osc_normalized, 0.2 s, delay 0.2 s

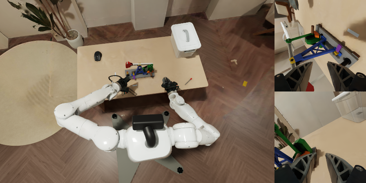R 496 -212 97, 95 22 -22, 8 -86 -51, 26. L 481 89 168, 63 -56 -54, -19 56 -81, 29. Camera -32 48 1280, 33 -1 -94, -5 -100 0

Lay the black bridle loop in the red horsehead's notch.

[0.012, -0.172, 0.024, 0.000, 0.000, 0.000, 0.39, -0.075, 0.017, -0.076, 0.136, 0.020, -0.008, 0.31]
